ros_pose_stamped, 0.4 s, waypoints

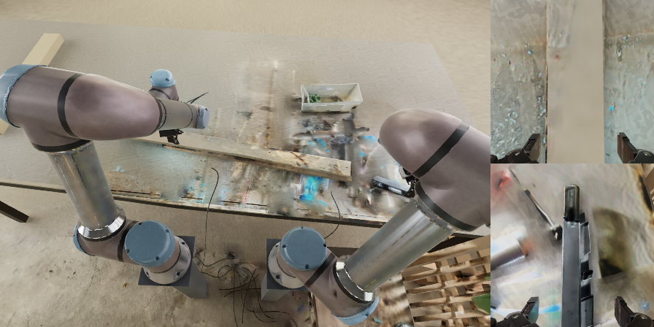R 306 -686 45, 1 0 -100, -92 38 -1, 88. L 509 242 60, 0 0 -100, -99 17 0, 87. Camera -189 -41 976, 53 0 -85, 3 -100 2
right_pose: {position: {x: 0.3062, y: -0.6857, z: 0.0448}, orientation: {x: -0.555, y: 0.832, z: -0.003, w: 0.003}}
right_gripper: {position: 0.0876}
left_pose: {position: {x: 0.5094, y: 0.2421, z: 0.0599}, orientation: {x: 0.646, y: -0.763, z: 0.001, w: 0.000}}
left_gripper: {position: 0.0874}

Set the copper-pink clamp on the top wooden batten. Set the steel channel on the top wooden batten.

right_pose: {position: {x: 0.3032, y: -0.6870, z: 0.0432}, orientation: {x: -0.554, y: 0.832, z: -0.001, w: 0.003}}
right_gripper: {position: 0.0872}
left_pose: {position: {x: 0.6182, y: 0.3328, z: 0.0713}, orientation: {x: 0.538, y: -0.843, z: 0.001, w: -0.002}}
left_gripper: {position: 0.0876}
